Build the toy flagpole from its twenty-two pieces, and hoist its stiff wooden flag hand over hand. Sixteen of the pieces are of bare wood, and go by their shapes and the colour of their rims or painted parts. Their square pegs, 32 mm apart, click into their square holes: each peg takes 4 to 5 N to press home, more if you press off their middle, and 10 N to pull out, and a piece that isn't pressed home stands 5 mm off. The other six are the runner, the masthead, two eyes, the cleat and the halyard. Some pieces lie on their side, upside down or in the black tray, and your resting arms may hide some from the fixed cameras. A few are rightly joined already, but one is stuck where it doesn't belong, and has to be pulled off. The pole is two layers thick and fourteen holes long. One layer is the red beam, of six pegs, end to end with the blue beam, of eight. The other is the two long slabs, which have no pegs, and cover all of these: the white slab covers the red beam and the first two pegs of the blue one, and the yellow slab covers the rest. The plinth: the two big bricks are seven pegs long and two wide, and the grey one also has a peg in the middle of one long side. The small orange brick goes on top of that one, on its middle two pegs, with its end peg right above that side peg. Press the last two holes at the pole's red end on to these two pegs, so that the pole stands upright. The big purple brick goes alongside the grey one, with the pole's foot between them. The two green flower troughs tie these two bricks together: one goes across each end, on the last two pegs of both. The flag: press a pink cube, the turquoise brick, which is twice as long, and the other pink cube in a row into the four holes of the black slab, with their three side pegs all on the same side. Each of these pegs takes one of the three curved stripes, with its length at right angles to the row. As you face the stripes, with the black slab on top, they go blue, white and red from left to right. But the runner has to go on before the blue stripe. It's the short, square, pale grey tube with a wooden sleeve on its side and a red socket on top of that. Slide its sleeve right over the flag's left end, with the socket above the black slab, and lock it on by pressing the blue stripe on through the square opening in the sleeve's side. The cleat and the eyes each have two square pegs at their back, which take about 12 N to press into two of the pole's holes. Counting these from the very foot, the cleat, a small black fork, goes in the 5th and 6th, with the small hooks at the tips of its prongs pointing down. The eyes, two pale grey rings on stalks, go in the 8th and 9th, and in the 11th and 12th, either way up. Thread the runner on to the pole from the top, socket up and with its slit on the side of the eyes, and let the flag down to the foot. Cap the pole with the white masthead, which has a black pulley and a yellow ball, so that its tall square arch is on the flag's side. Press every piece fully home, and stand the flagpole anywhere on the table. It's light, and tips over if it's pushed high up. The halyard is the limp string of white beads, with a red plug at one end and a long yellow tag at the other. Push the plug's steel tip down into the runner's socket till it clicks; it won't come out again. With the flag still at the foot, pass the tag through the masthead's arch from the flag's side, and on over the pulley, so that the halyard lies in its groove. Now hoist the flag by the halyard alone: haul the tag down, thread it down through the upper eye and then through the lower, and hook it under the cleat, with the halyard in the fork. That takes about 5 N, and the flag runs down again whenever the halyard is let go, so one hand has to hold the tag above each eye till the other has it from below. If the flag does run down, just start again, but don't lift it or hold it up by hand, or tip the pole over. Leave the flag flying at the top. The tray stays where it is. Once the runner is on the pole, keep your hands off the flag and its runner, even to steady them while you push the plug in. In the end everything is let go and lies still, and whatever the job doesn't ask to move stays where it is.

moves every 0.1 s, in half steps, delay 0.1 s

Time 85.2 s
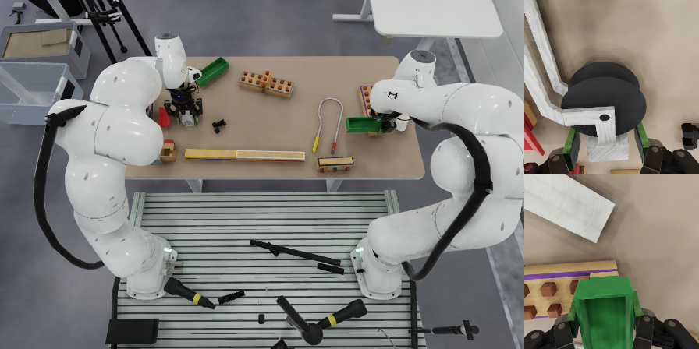C566 R610751417499600499503499400053e605625314 L425759429501597475600500506062e418636342

L500502500500500500460
L500500500499500498460
L500500500499500498460
L500500500500500500460
L502500499500500500460
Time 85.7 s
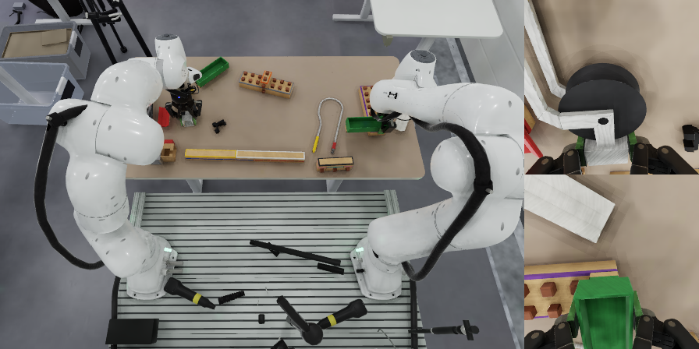C566 R610751417499600499503499400053e605625315 L425760429502597474600500506041e418637342

L502500499500500500460
L500500500500500500460
hold
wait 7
R500502500500500500516 L512472500501496502490
R500502500500500500516 L523444503503492501490
